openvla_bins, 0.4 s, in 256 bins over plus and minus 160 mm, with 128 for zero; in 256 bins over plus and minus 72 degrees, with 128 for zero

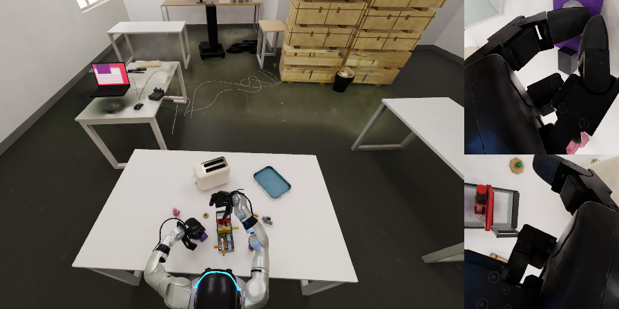R -77 277 913, -45 87 19, -63 -46 63, 88, tips -2 31 132, -4 135 128, -40 44 61. L -189 456 1037, 14 81 57, -81 43 -41, 0, tips 0 -84 126, 1 -87 128, -41 -42 56. Camera 1088, 0 -67 -74

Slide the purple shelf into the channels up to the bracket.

128 128 128 128 128 128 255 128 128 128 128 128 128 128 128 128 120 106 125 122 126 116 84 127 133 130 127 124 130 128 128 128
